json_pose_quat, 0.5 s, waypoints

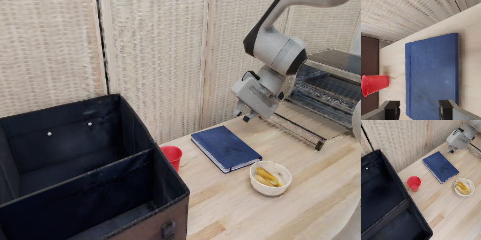R 476 -92 115, 6 64 -77, -7 -76 -64, 40. Camera -78 520 556, 72 -48 -50, -55 -84 2
{"arm": {"position": [0.476, -0.092, 0.115], "rotation": [0.340, -0.939, 0.045, -0.014], "gripper": 0.040}}

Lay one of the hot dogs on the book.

{"arm": {"position": [0.473, -0.091, 0.124], "rotation": [0.341, -0.939, 0.045, -0.012], "gripper": 0.042}}
